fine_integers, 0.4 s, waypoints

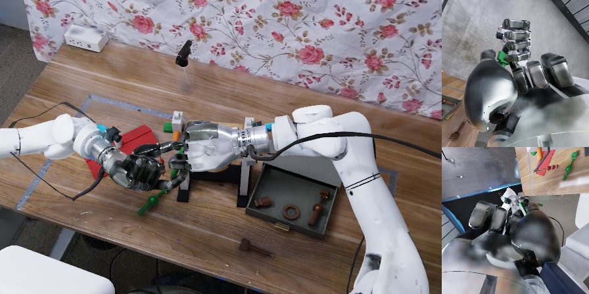R 394 -21 439, 22 57 -79, 50 -76 -41, 6, tips 5 -163 233, 5 -177 235, 9 -149 145, 31 -152 138, 49 -153 126. L 396 -15 441, 48 -75 45, -86 -50 7, 45, tips -36 144 228, -35 200 226, -17 159 128, 3 162 122, 21 171 111. Camera -113 -283 1311, 53 19 -83, 33 -94 0
39443,-2066,43946,-24896,-5979,-4937,593,532,-16340,23311,517,-17702,23499,918,-14917,14496,3073,-15190,13823,4940,-15305,12630,39623,-1541,44086,11641,-5793,18120,4500,-3649,14424,22805,-3507,19999,22560,-1698,15866,12796,317,16215,12205,2071,17066,11078

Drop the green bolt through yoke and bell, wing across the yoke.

39445,-2066,43954,-24909,-5971,-4956,0,529,-16330,23316,518,-17702,23499,912,-14926,14485,3073,-15190,13822,4940,-15306,12629,37641,1322,41257,11995,-5700,18095,4907,-3649,14424,22805,-3507,19999,22560,-1698,15865,12797,317,16215,12205,2065,17077,11070
